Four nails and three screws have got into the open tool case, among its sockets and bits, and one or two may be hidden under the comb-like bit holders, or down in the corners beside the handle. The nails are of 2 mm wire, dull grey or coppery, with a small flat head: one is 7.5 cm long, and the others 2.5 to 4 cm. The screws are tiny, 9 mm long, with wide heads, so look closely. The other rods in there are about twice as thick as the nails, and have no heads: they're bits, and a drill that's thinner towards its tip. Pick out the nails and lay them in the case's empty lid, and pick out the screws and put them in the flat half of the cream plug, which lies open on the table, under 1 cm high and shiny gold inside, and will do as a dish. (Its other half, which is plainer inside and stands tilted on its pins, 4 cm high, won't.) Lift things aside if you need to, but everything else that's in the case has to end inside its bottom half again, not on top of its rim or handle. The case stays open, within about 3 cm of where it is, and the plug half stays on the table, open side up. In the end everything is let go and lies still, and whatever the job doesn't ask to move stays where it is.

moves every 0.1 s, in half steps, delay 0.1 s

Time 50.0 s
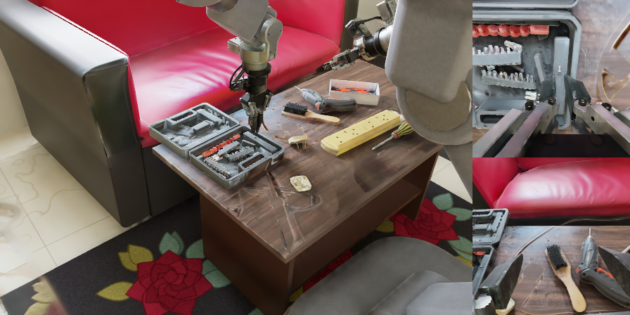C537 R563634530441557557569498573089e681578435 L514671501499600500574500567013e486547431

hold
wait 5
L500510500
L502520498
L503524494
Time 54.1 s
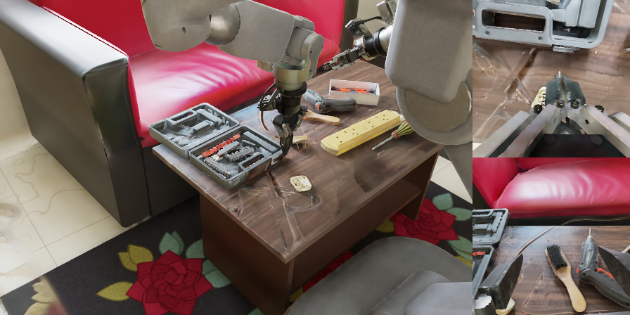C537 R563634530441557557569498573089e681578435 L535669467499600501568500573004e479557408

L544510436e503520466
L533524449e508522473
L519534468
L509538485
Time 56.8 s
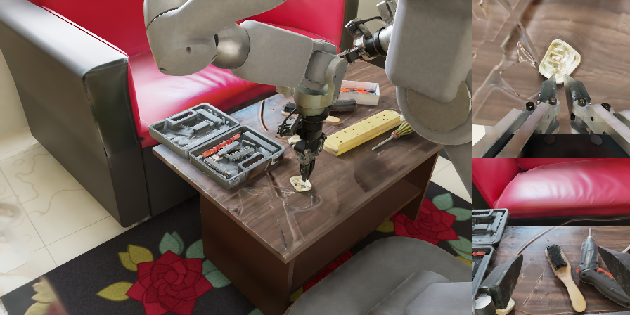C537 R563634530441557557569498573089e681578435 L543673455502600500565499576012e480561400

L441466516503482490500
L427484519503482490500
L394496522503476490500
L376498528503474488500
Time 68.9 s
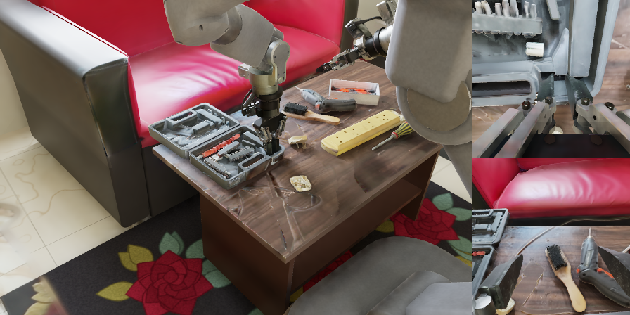C537 R563634530441557557569498573089e681578435 L525680483508599493579498562015e486558419

hold
L500498498
hold
hold
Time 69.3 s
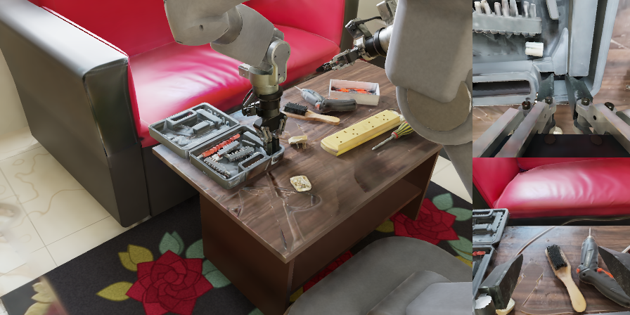C537 R563634530441557557569498573089e681578435 L525679483508599493579498562015e486558419

hold
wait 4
L498504498
L496506498
L498506498500500500491
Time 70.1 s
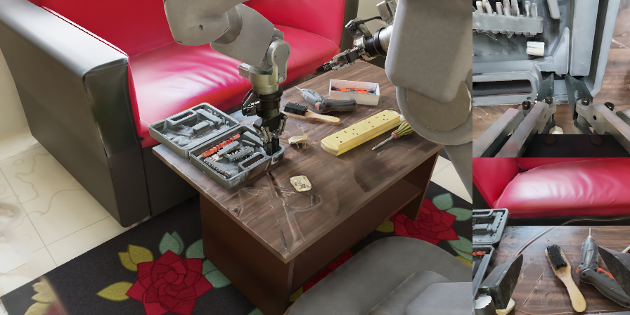C537 R563634530441557557569498573089e681578435 L525680482508599493579498562015e486558419

L500504498500500500491
L500502498500500500494
hold
hold
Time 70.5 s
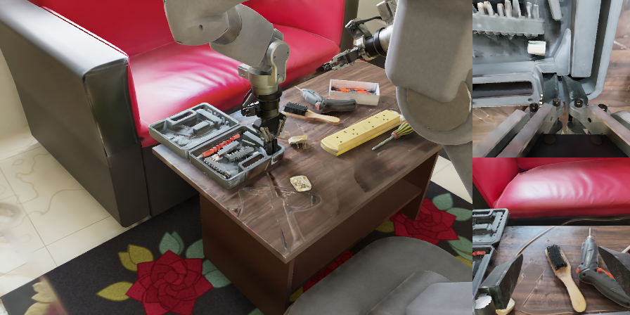C537 R563634530441557557569498573089e681578435 L524680482508599493579498562008e485558418

hold
L502490498
L502478498
L500458502
L501446508
L501448510
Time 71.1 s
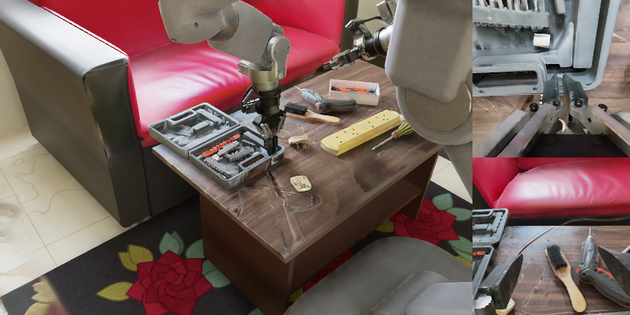C537 R563634530441557557569498573089e681578435 L524675481508599492579499562008e483556418

L503458508e482474504
L501474508e488480505
L496490504
hold
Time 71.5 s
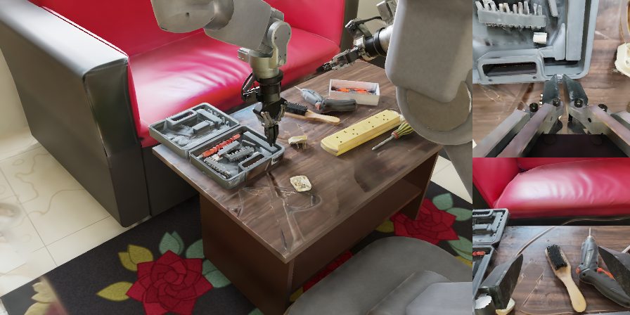C537 R563634530441557557569498573089e681578435 L524669482508599493579498562008e481553417

hold
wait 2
L511498487
L520498474502498502500
L541498444505496506500
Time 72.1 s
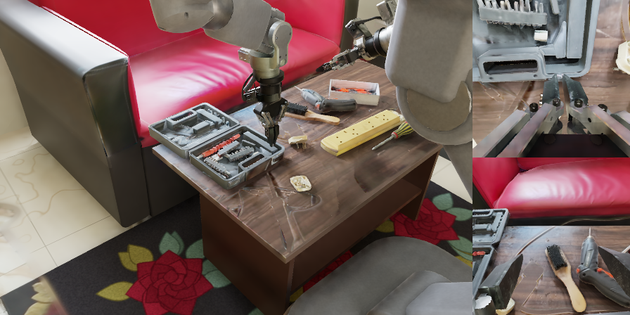C537 R563634530441557557569498573089e681578435 L525668480507600494578498563008e480553415

L561500418507496507500
L574500411507498505500
L570498417504498504500
L554508437502498502500e509530465
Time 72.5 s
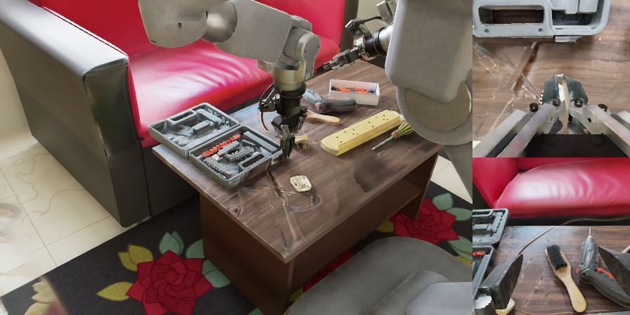C537 R563634530441557557569498573089e681578435 L536668465501600499575500566008e478556408

L543522450502498502500e513532471
L525534471
L513538487
L502524498
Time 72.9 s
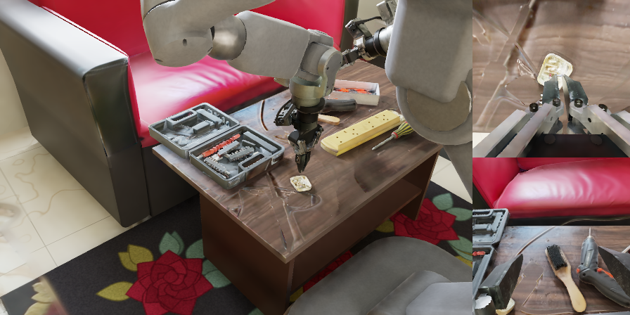C537 R563634530441557557569498573089e681578435 L541673459500600500575500567008e480560404

L502510498
hold
L504502500
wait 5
L500512502
L500524504
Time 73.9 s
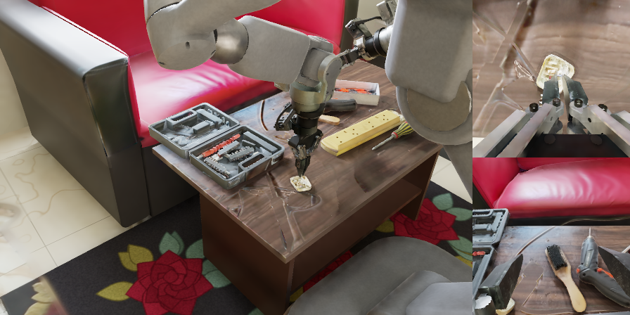C537 R563634530441557557569498573089e681578435 L541676459500600501575500567008e481562404

L500520500
L498508498
L500500500500500500507
L500500500500500500507
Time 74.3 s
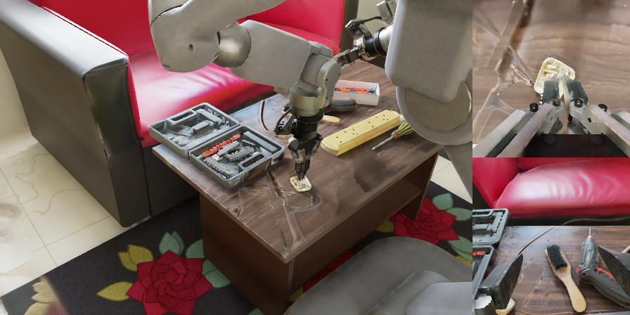C537 R563634530441557557569498573089e681578435 L541678459500600500575500567009e482563404

L500500500500500500506
hold
hold
hold
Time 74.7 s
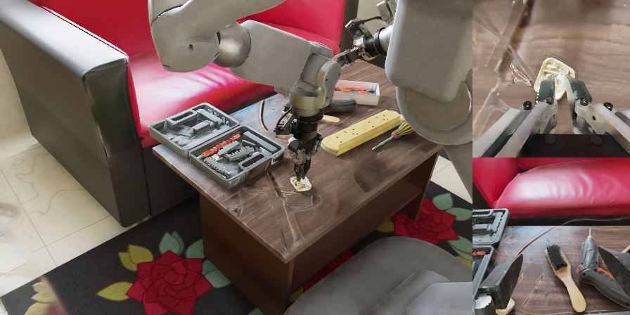C537 R563634530441557557569498573089e681578435 L541678459500600500575500567014e482562404

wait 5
L500484500
L500470500
L502442500502500500526
L504420498502500500526
L515414487502500500519
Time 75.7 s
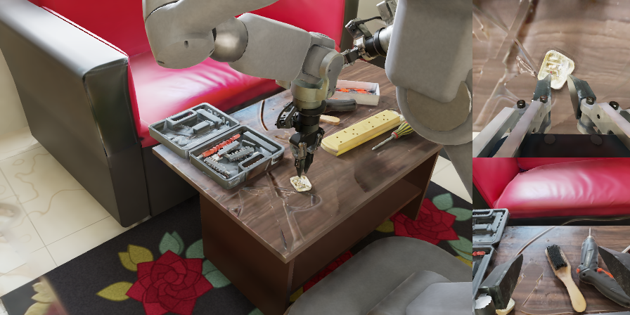C537 R563634530441557557569498573089e681578435 L542669457500600499575501566035e480560403

L522418480502500500506
L522440480
L515456489
L504478496
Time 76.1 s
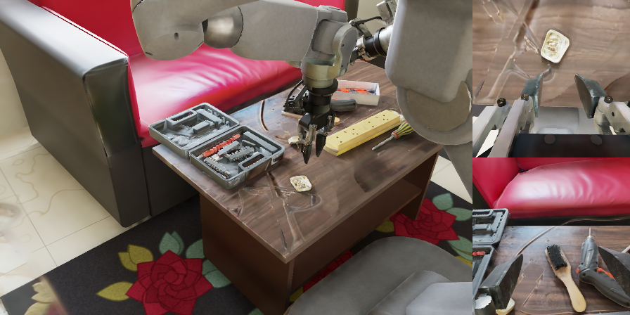C537 R563634530441557557569498573089e681578435 L546657453500600500575500566040e477556402

L500490502e493484511
L496496504e495486511
L496498502
hold
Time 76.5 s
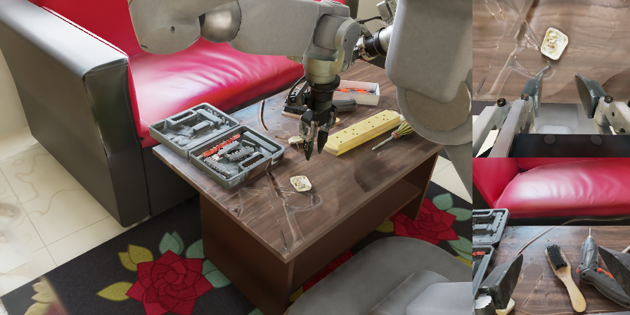C537 R563634530441557557569498573089e681578435 L546656453500600500575500566040e476555403

hold
hold
hold
hold
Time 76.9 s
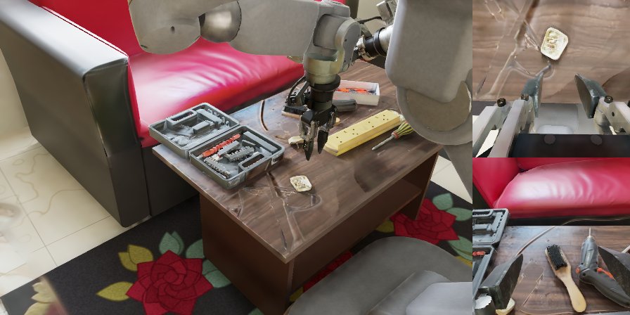C537 R563634530441557557569498573089e681578435 L546656453500600500575500566040e476555403

hold
hold
hold
hold
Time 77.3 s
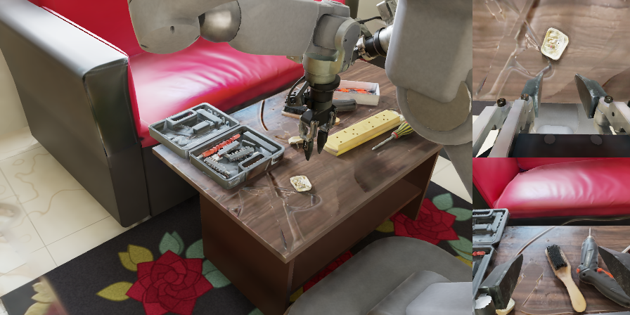C537 R563634530441557557569498573089e681578435 L546656453500600500575500566040e476555403

hold
hold
hold
hold
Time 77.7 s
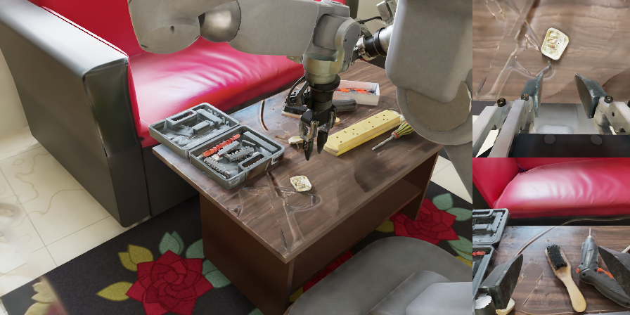C537 R563634530441557557569498573089e681578435 L546656453500600500575500566040e476555403

done
